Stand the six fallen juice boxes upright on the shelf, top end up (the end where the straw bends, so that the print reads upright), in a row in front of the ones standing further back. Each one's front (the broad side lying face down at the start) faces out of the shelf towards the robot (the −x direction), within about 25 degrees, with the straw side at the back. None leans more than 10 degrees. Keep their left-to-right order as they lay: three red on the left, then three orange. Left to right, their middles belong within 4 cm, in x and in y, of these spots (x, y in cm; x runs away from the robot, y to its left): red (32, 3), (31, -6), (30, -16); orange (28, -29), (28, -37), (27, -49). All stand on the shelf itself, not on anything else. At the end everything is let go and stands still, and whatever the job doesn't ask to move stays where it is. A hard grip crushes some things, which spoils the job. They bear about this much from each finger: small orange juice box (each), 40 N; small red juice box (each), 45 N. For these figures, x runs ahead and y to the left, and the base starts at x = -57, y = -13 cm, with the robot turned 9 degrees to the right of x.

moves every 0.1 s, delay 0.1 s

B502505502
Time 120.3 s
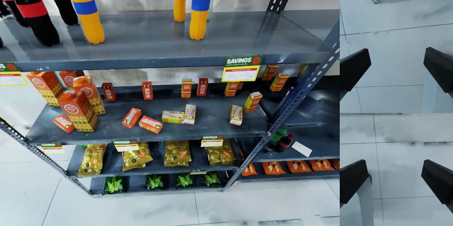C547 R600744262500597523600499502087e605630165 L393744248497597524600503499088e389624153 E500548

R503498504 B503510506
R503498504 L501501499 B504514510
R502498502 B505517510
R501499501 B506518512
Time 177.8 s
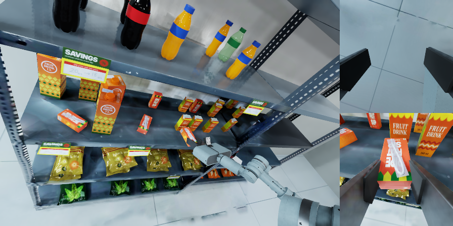C539 R596642373472553580594498534040e685584255 L408749181484597518582503557088e460628101 E458552

R502505505502511503500
R502503503501506501500e482526487
R498500500e492511494
hold
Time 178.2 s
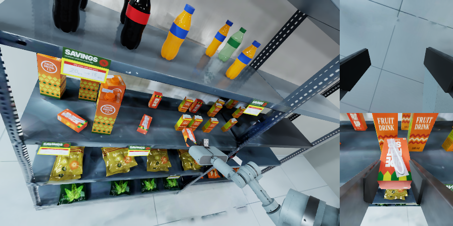C539 R597644374479551583597500524040e676601247 L408749181484597518582503557088e460628101 E458552

hold
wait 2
R500508501
R500517501
R500517499
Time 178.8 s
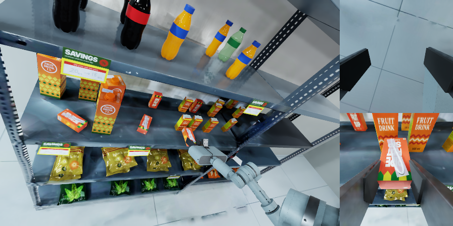C539 R597647374479551584597500524040e675602246 L408749181484597518582503557088e460628101 E458552

R499513499
R499506500
hold
hold
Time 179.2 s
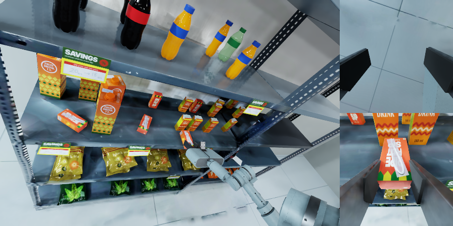C539 R596651374479551583597500524040e674604245 L408749181484597518582503557088e460628101 E458552

hold
R500500500500500500535
R500500500500500500535
R500500500500500500520
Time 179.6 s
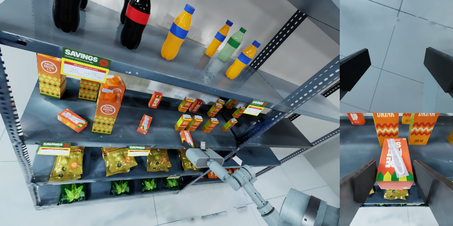C539 R596651374479551583597500524075e673604244 L408749181484597518582503557088e460628101 E458552

hold
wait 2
R499499500506500501500
R499497500512500503500
R501498499518500505500
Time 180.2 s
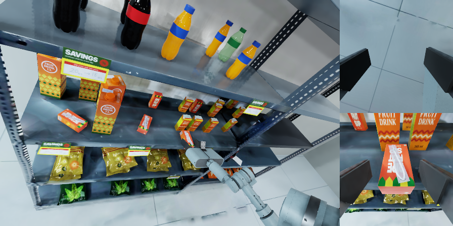C539 R596649375477542588597499525075e666609237 L408749181484597518582503557088e460628101 E458552

R502498498524500507500
R503501496525501508500
R504503496526503508500
R503503498527502508500
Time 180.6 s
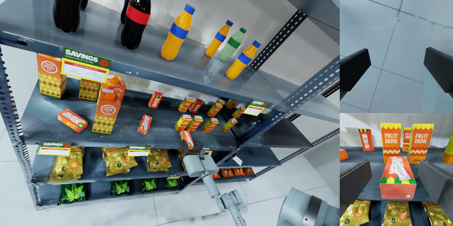C539 R595646374474500596596499526075e641622220 L408749181484597518582503557088e460628101 E458552

R503503499527502509500e430534513
R503502500528501509500
R502504501527501508500
R503507501524501508500
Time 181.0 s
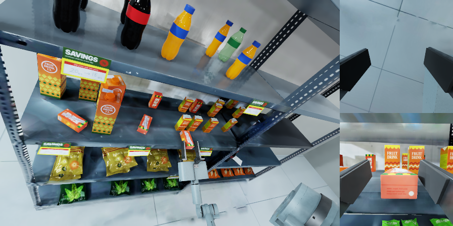C539 R596647372477453585597499526075e614636231 L408749181484597518582503557088e460628101 E458552

R501504502522501507500
R501503503515501505500
R500503502510500503500
R500500502506500501500
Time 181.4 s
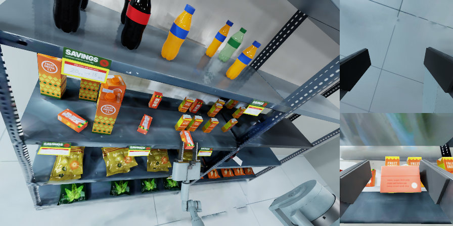C539 R596647372481435573597500525075e608641246 L408749181484597518582503557088e460628101 E458552

R501501502
hold
hold
hold
